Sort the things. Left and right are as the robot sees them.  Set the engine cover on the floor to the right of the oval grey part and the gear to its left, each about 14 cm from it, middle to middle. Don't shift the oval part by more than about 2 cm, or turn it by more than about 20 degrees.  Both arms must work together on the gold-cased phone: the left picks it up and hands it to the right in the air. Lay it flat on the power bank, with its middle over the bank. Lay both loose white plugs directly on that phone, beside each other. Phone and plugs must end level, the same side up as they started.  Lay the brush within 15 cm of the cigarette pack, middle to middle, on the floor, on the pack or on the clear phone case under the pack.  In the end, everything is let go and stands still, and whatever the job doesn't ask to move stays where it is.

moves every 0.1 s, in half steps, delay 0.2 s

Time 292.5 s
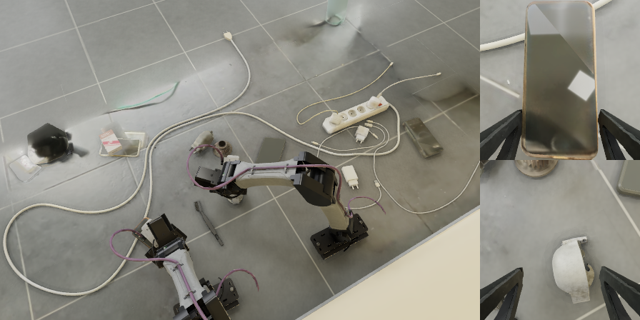C562 R489754360496589546600506495076 L435760308460588525558503581072

R507506505
R504502502
hold
hold
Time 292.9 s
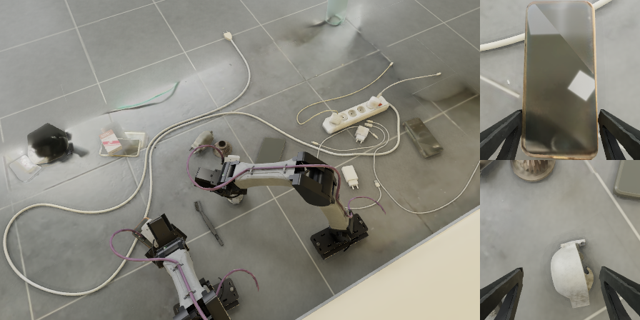C562 R490754361498588548600506494076 L435760308460588525558503581072

hold
hold
hold
hold
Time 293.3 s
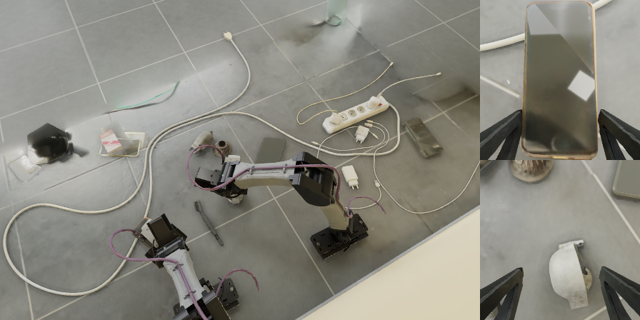C562 R490754361499588548600505493076 L435760308460588525558503581072

R501502492499486498500
R504502483497474497500
R505502478498464494500
R498490476499458498500
R482476481498466507500
R476476483499476511500
